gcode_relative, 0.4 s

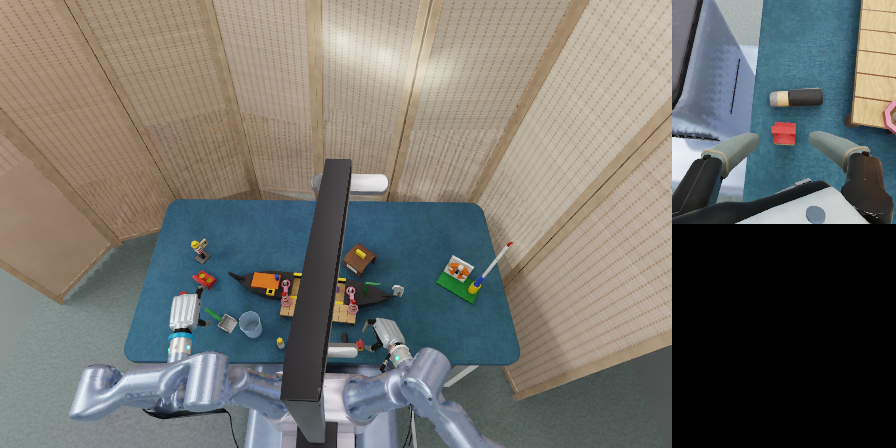R 200 -144 98, -8 60 -80, 100 7 -5, 40, tips 3 69 132, 5 130 140, -7 87 84, -25 86 81, -44 91 80. L 274 377 172, 46 -27 -85, 89 20 42, 98, tips -2 38 136, -2 153 144, 11 83 87, 29 83 82, 48 89 80. Camera -164 -31 1333, 55 0 -83, 2 -100 2

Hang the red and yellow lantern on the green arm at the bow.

T1 G91 G1 X-3.1 Y12.0 Z-37.8 A0.3 B0.2 C-0.2 S45.9
T2 G91 G1 X0.0 Y0.0 Z0.0 A0.0 B0.0 C0.0 S98.0
